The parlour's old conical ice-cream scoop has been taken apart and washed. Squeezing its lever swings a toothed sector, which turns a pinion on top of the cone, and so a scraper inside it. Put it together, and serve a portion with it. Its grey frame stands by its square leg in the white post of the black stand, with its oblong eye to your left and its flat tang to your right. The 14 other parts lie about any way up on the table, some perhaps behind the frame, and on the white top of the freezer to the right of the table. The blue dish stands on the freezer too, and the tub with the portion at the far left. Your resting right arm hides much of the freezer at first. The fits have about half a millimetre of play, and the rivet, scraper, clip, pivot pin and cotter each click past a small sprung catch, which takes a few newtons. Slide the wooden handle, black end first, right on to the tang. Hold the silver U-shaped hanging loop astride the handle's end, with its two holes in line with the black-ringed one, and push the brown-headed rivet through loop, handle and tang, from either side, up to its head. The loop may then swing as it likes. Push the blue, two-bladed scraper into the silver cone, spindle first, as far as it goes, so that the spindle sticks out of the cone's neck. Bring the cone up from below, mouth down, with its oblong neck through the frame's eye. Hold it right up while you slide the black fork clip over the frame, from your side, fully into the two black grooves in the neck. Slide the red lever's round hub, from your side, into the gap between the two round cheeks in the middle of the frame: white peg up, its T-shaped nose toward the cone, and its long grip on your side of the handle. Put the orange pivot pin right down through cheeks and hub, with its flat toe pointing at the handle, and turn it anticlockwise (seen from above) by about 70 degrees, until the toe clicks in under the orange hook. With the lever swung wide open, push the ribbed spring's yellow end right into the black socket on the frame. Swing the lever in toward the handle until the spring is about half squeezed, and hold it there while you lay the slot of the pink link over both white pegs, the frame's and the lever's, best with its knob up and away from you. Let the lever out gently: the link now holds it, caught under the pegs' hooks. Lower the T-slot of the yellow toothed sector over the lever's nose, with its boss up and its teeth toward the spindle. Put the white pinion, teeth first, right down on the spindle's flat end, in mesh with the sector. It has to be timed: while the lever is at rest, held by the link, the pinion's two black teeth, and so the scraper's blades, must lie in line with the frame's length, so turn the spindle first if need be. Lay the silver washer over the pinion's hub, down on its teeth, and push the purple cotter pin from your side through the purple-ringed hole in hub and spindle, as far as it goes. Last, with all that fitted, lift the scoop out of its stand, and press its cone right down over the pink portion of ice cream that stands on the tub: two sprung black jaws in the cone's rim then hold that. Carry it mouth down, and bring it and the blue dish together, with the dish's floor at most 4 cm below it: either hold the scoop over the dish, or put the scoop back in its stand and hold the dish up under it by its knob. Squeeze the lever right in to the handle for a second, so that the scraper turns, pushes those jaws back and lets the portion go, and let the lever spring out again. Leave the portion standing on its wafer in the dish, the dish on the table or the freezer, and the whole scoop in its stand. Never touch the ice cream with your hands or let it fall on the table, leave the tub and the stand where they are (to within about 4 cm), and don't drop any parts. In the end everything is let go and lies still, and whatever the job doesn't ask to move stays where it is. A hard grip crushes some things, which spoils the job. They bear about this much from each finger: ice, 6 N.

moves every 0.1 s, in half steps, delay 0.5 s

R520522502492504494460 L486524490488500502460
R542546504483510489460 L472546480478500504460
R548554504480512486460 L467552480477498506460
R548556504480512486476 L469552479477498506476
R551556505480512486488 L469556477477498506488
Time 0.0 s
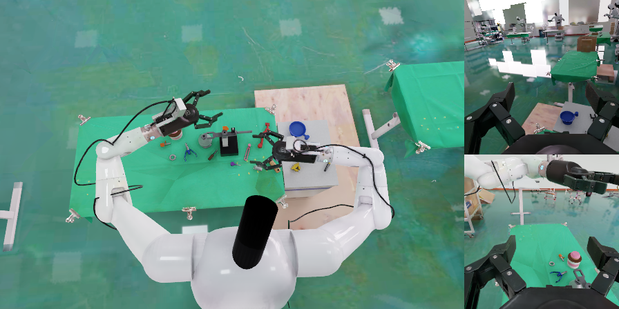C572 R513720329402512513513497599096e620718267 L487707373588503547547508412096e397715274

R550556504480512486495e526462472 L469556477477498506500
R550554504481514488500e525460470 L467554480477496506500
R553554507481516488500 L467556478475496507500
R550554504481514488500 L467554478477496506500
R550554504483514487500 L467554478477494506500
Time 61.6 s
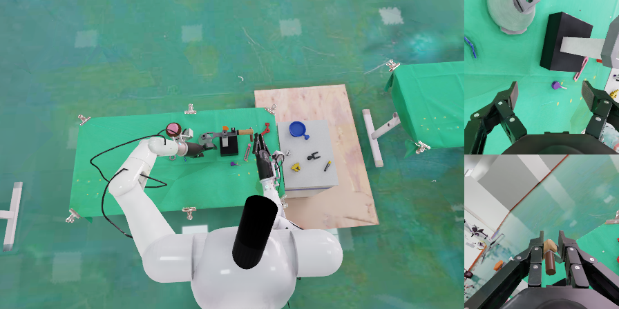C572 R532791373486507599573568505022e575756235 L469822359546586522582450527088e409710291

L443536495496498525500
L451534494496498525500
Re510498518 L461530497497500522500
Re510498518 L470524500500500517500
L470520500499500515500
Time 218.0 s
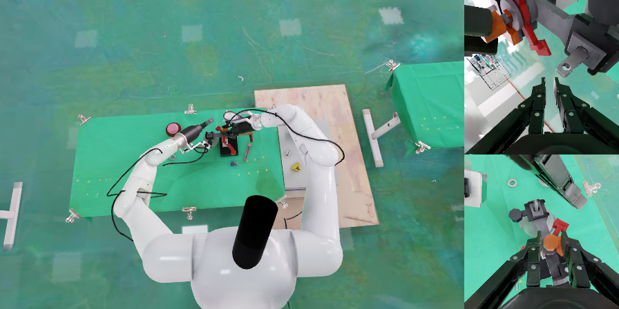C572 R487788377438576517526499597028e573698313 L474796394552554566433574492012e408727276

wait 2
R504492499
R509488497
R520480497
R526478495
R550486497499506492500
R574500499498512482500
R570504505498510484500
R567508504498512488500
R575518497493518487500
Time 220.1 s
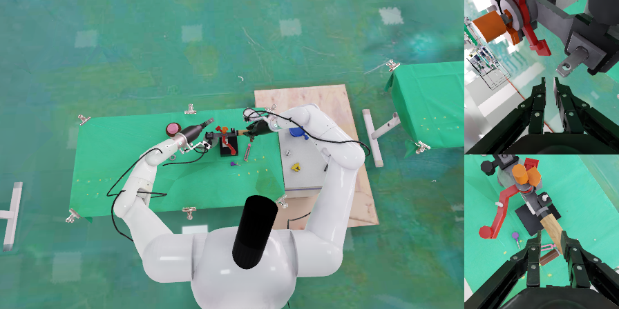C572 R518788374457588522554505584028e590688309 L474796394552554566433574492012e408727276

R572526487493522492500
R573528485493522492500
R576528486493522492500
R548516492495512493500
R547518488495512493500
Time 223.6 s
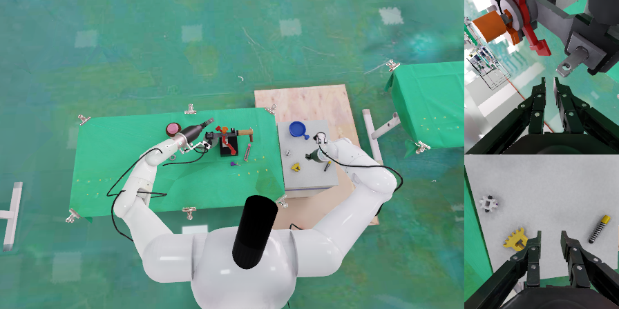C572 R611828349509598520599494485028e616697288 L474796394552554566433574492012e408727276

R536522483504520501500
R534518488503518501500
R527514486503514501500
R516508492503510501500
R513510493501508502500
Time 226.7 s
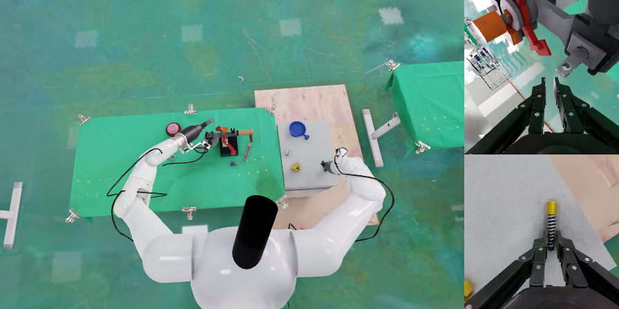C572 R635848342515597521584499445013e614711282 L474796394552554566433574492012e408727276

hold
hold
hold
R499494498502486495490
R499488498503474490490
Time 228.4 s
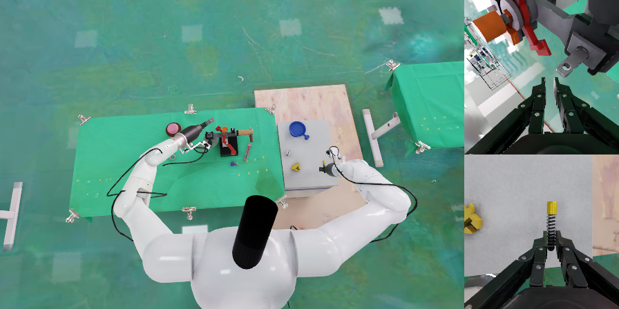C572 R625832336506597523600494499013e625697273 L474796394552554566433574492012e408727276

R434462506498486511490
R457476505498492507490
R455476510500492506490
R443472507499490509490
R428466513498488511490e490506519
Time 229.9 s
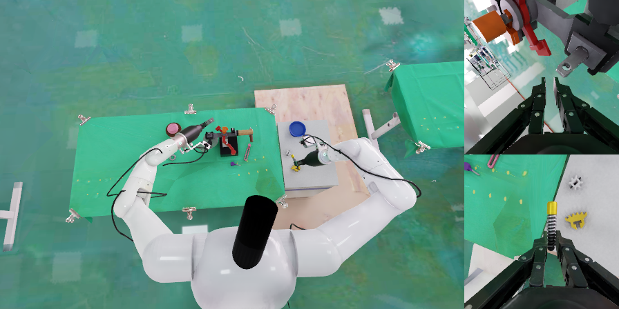C572 R578806338474596514592520534013e622690279 L474796394552554566433574492012e408727276

R443480514500496506490
R424474518501494508490
R453484512500496506490
R453486510500496506490
R443484514500498506490
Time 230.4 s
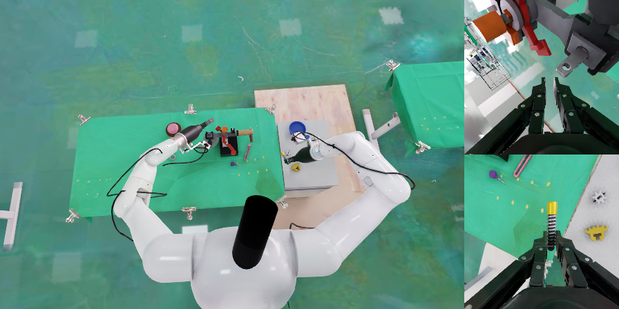C572 R567802340468594511589526537013e619690285 L474796394552554566433574492012e408727276

R424480518501496510490
R450486515502496506490
R452488515500498506490
R440488517501500508490
R424484518501500510490
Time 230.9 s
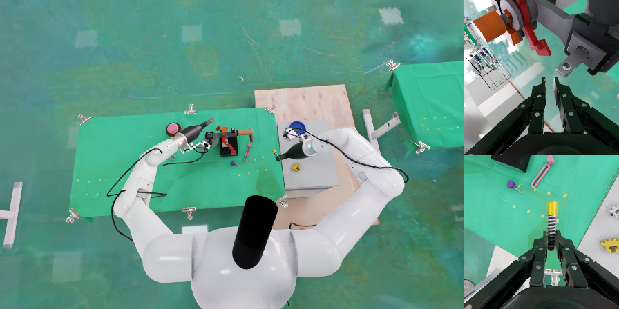C572 R552797343462592510587531539013e615690290 L474796394552554566433574492012e408727276

R451490511500498506490
R452492513500498506490
R441492519501502508490
R423488521502502512490
R452492515503500508490e481518513
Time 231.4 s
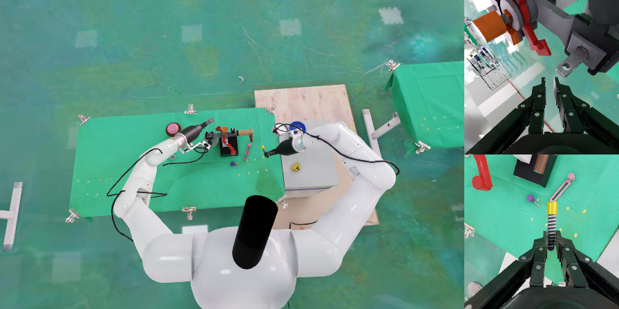C572 R538794348456589510584536540013e610691295 L474796394552554566433574492012e408727276

R452498515500502506490e479520512
R442502521499504509490
R426498524500504513490
R452496515501504508490
R457504515499508509490
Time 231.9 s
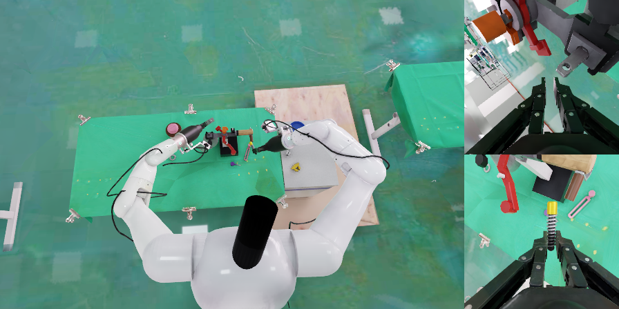C572 R524792351450586512581542540013e605694299 L474796394552554566433574492012e408727276

R453508523497510510490
R452510521497510510490
R457504517499508509490
R474504509500506506490
R481506511496510508490
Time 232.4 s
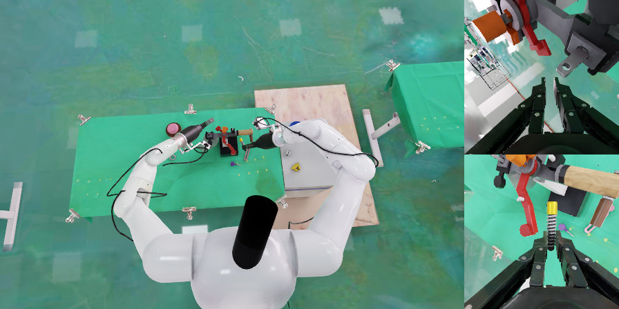C572 R512792356445582514580548535013e600698302 L474796394552554566433574492012e408727276

R485510512494512508490
R487510511494512506490
R486506507496510506490
R484506510496508506490
R489506506497506503490
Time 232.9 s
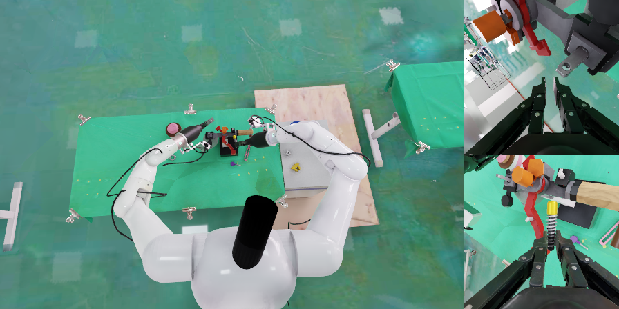C572 R504795360440579517579554527013e596702303 L474796394552554566433574492012e408727276

R492504507492514507490
R494508508485524512490
R500508506488518508490
R501502504497506503490
R499496503
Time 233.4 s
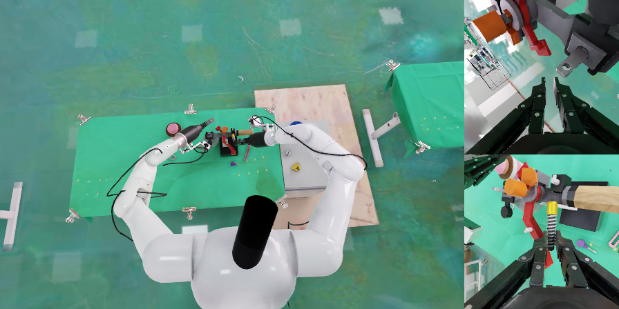C572 R502797363439577519579559517013e595705302 L474796394552554566433574492012e408727276

R499496503
hold
hold
R498498505
R497500510
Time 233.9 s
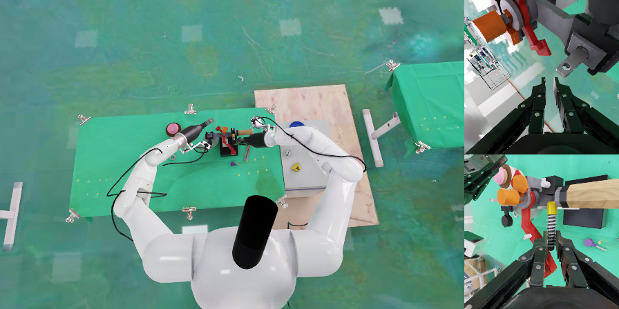C572 R501799363437575520577564504013e596707301 L474796394552554566433574492012e408727276

R497500510
R496500508500498500490
R498498505
R498496505
R497498503
R497498503
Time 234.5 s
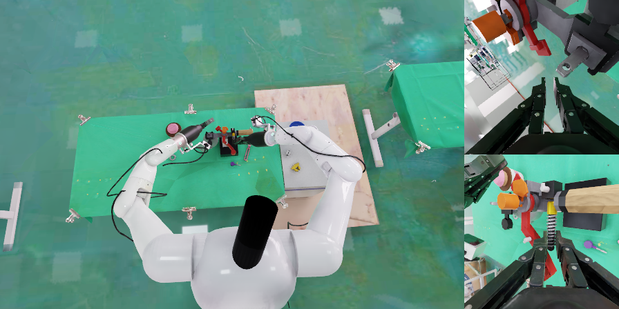C572 R501799365437575521577564504013e595707302 L474796394552554566433574492012e408727276

R498498505
R498498507
R499498509
R499500509
R499500509
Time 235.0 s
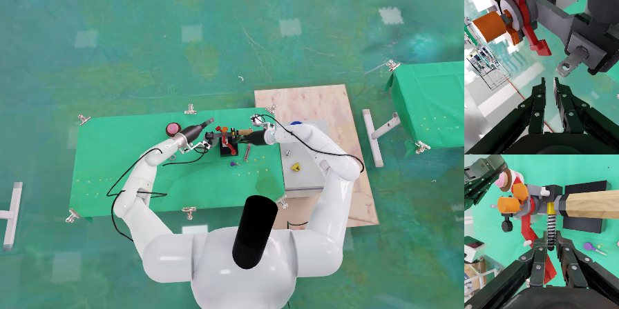C572 R501799366437575520577564504013e593708303 L474796394552554566433574492012e408727276

R499498509
R498498507
R499500509
R499500509
R499498509
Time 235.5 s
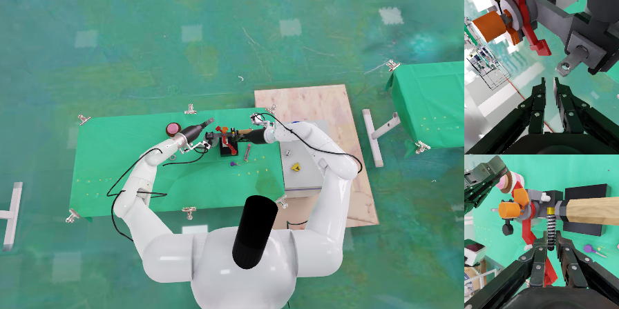C572 R501799368436575520577564505013e591708304 L474796394552554566433574492012e408727276

R498498505
R498498505
R499500504
hold
R499498503
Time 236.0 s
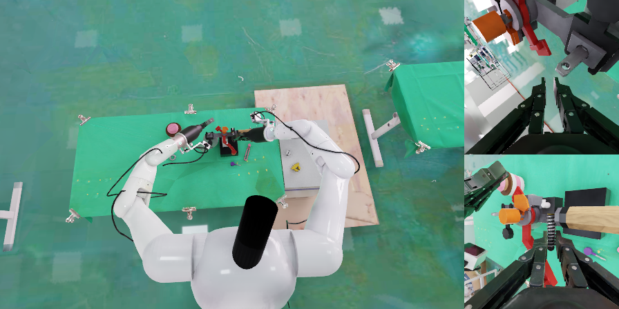C572 R501799370436575520577564504013e589708305 L474796394552554566433574492012e408727276

R499498504
R499498504
hold
hold
hold
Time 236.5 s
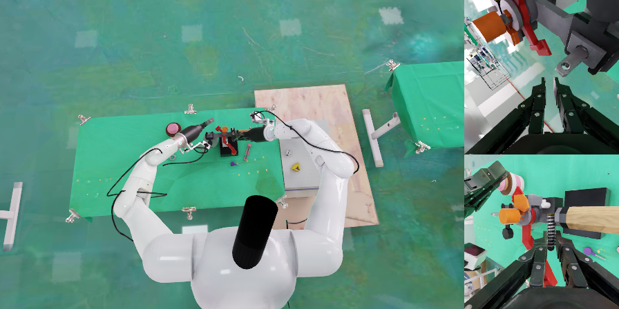C572 R501799370437575520577564504013e589707305 L474796394552554566433574492012e408727276

hold
R499500503500500500514
R499500503500500500510
R500500500500500500507
R502502493
R502502495
R501502496
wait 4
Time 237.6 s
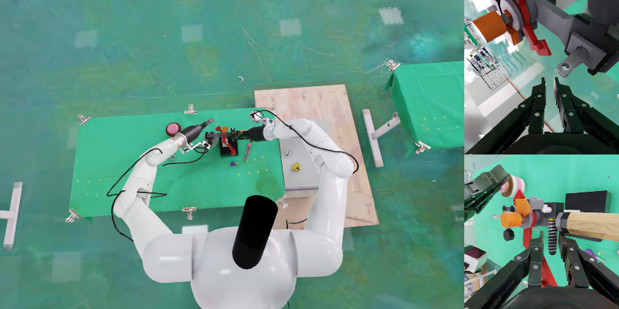C572 R500798371437575520577564505022e589707305 L474796394552554566433574492012e408727276

R506494498
R511486496
R523474494
R532468493
R533480486510488499500
R529492475518476498500
R529506462520474503500
R531512457520474508500
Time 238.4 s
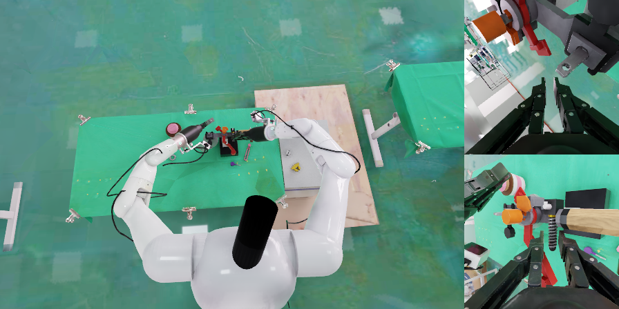C572 R502795369436574520576564505022e591707304 L474796394552554566433574492012e408727276

R538528457521482512500
R533534463524488515500
R537550472527494512500
R532554482531500510500
R529558492532506508511
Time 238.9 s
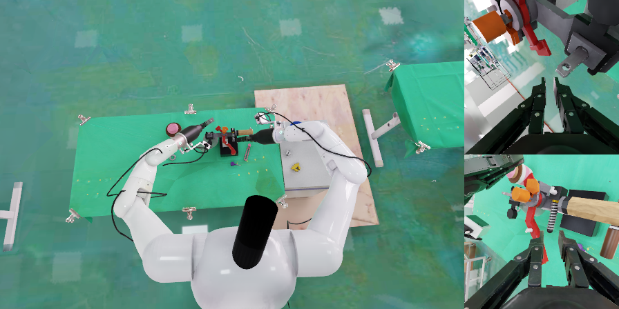C572 R509793362431570518572563531022e600709297 L474796394552554566433574492012e408727276

R529564498529510505511
R525566506530514500508
R522566514528518496500
R518568515527518493500
R517568519526520489500
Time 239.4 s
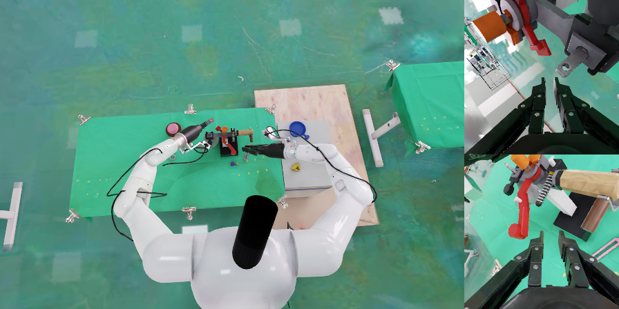C572 R515804357423556531563556554025e607724279 L474796394552554566433574492012e408727276

R517568524521522486500
R515568524517520483500
R507542514511512490500
R507540513507512489500
R512542523509512484500
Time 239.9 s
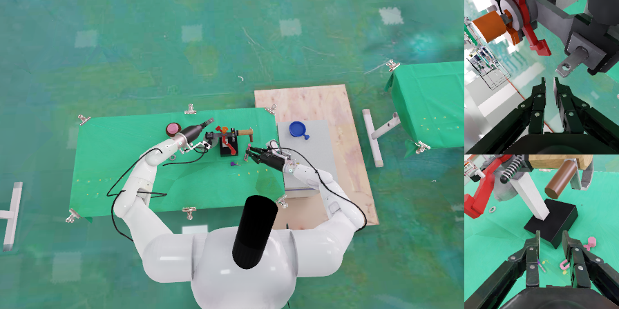C572 R522819362432548556573535558032e602740262 L474796394552554566433574492012e408727276

R509544518507510485500
R501526510504506492500
R500520511504504492500
R503522514505504490500
R500522513503504490500
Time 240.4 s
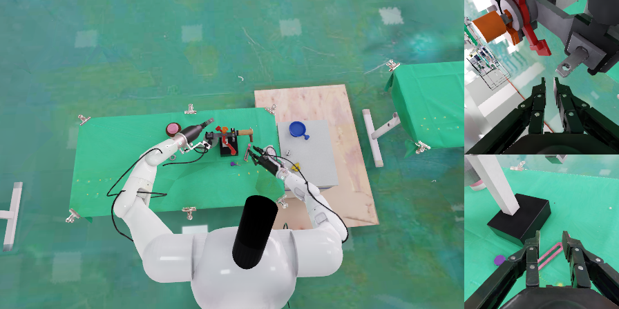C572 R526832368447548570584517552032e591749253 L474796394552554566433574492012e408727276

R499516509502502493500
R501514508502502493500
R504512511502502493500
R501514510502502495500
R501512510504502494500
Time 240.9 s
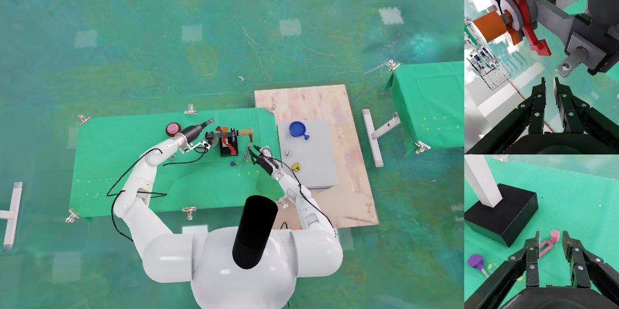C572 R527838371454549574587508549032e582753252 L474796394552554566433574492012e408727276

R496508506
R494502502
Re508498504
hold
hold
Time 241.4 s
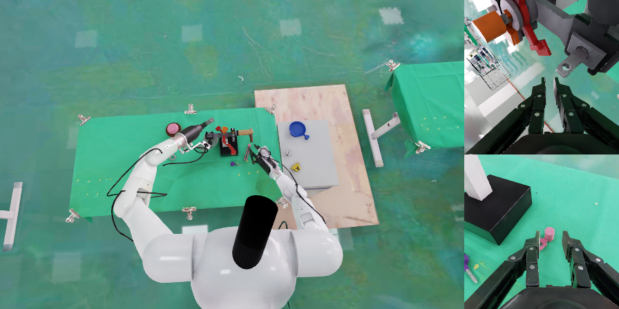C572 R528841373458550576588501548032e578754253 L474796394552554566433574492012e408727276

hold
hold
hold
hold
hold
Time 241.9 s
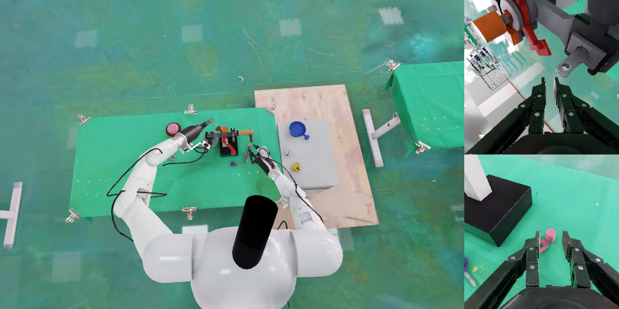C572 R527841373458550576588501548032e576755254 L474796394552554566433574492012e408727276

hold
hold
R495508510
R491512516499502498500
R486506520
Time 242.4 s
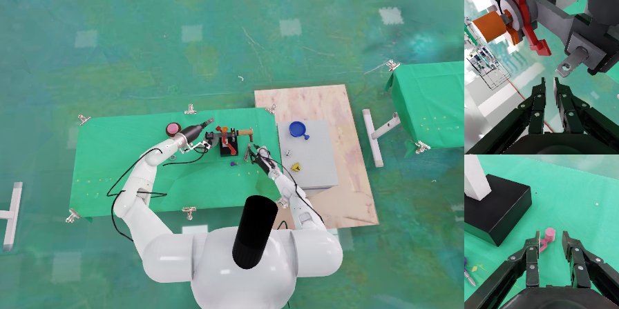C572 R527841373458550576588501548032e576755254 L474796394552554566433574492012e408727276

R486504515
R491506512
R489504512
R489504512
R490502514
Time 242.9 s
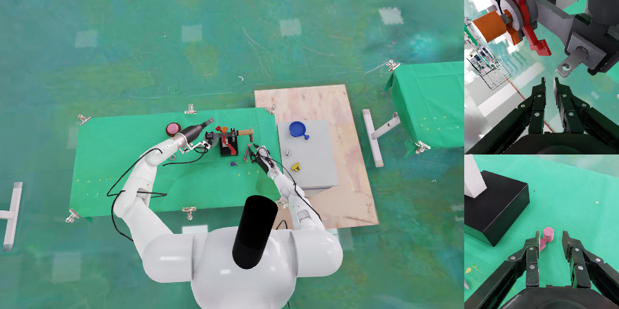C572 R526843376459551576588500547032e574755257 L474796394552554566433574492012e408727276

R491500510
R494498506501502502468
R496498501501502502468
R497498499501502502480
R497500499501500502486
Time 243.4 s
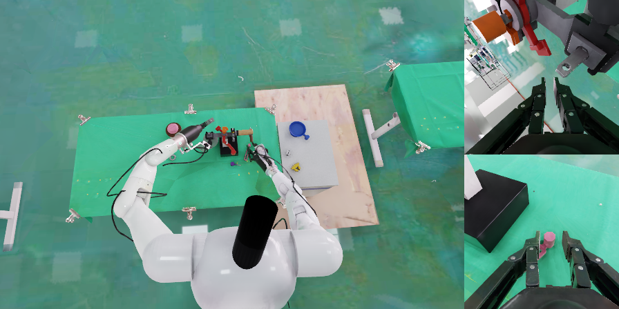C572 R525846378460551576588499547032e570754261 L474796394552554566433574492012e408727276

R497500499501500502486
R498498501500500500486
R500500500
hold
hold
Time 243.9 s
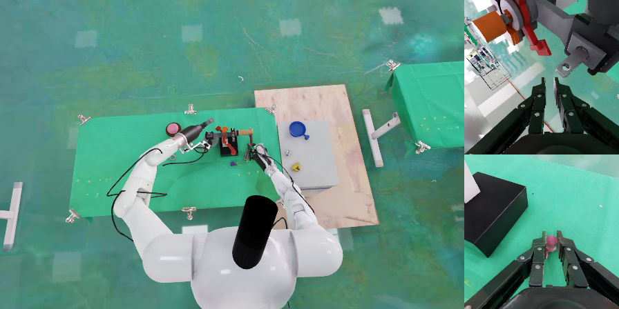C572 R524845379460550577588500547016e568754263 L474796394552554566433574492012e408727276

hold
hold
R504476482499492504490 L488490489495492487500
R508454461501484508490 L478478480491486474500
R510454445504478505490 L473480478488486472500
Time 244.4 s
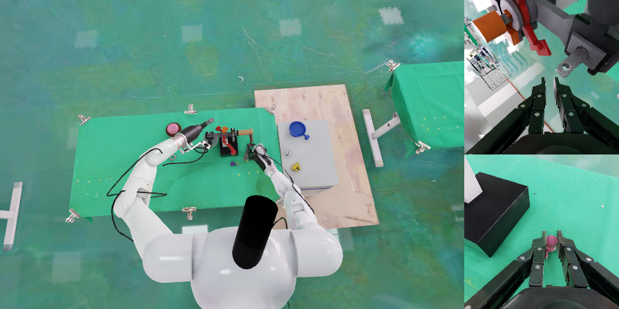C572 R524845379460550577588500547016e570754262 L474796394552554566433574492012e407727275

R507460442502478506490 L479482482489488476500
R497454448501478508490 L482484485490488478500
R495448455500480506490 L483488483490490478500
R491444457501478504490 L487484481490490478500
R488446460501478504490 L485488482490488478500
R487444469501480504490 L490488482490490478500
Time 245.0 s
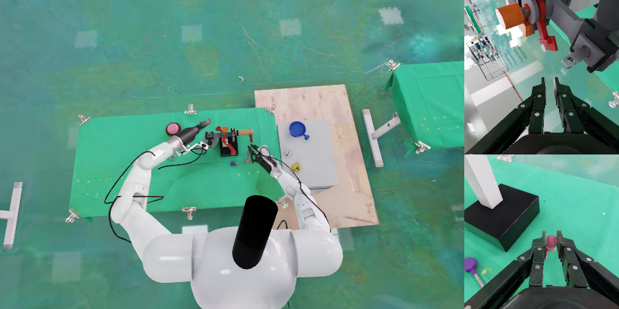C572 R524835371447546571582506557016e582752257 L470792391556549567449584481012e405728270

R480436479502480506490 L493488481488490479500
R479436482501480504490 L490490482488490479500
R478436491501482504490 L493490481488490479500
R476436498503482501490 L495492480488490479500
R475438500501484502490 L497492480489492481500
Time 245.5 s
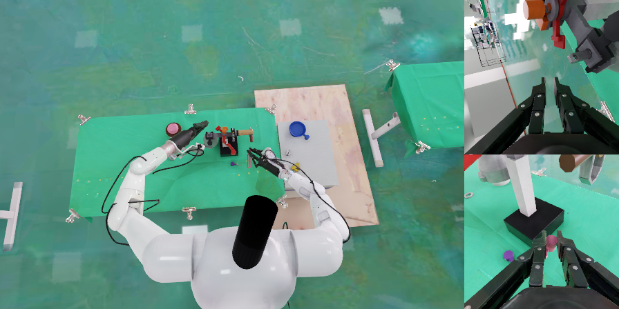C572 R521820361433542561570510571016e596746256 L468788386559544568469590469012e403730264

R472438510503488501490 L497492480486492479500
R470440517502488499490 L501492478486490479500
R471442521502490499490 L501494478487492481500
R473446531503492497490 L503498478487492481500
R470450536502494495490 L503496478486490479500
